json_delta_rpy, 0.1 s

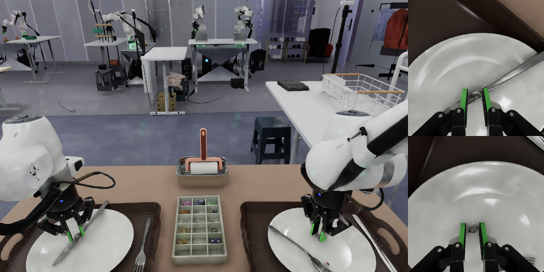R 427 -305 22, 0 0 -100, -86 -51 0, 24. L 416 350 35, 8 -2 -100, 58 -81 6, 26. Camera -99 -4 572, 90 1 -44, 1 -100 -1

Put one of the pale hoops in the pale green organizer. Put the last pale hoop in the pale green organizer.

{"right": {"position": {"x": 0.0, "y": 0.0, "z": -0.7}, "grip": 0.24}, "left": {"position": {"x": 0.2, "y": 0.0, "z": -0.6}, "grip": 0.26}}
